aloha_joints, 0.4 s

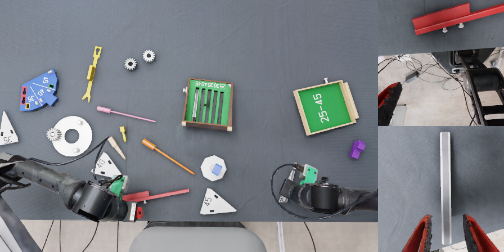R joints 2 109 -27 -39 -84 112, 166 -300 59, -4 2 -100, -46 -89 0, 28. L joints -24 133 -20 6 89 -108, 134 196 157, -25 -6 -97, -8 -99 9, 98. Camera 279 0 995, 11 1 -99, -2 -100 -1
[-0.413, 2.328, -0.350, 0.104, 1.547, -1.889, 1.00, 0.029, 1.896, -0.465, -0.677, -1.468, 1.960, 0.28]

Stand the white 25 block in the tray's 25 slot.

[-0.413, 2.328, -0.350, 0.104, 1.547, -1.889, 1.00, -0.034, 1.923, -0.511, -0.742, -1.450, 1.943, 0.29]
